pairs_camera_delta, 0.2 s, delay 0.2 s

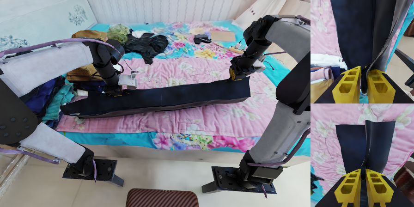R 390 -132 583, 3 49 87, 13 86 -49, 9. L -173 -56 561, 4 44 90, 11 89 -44, 9. Camera 563, -4 -65 -76

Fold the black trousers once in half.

R: position x=+0 y=-33 z=+64 rotation rx=+4.1 ry=+1.7 rz=+2.1 grip=-9 | L: position x=-1 y=-22 z=+55 rotation rx=+1.6 ry=+0.1 rz=+0.3 grip=-9
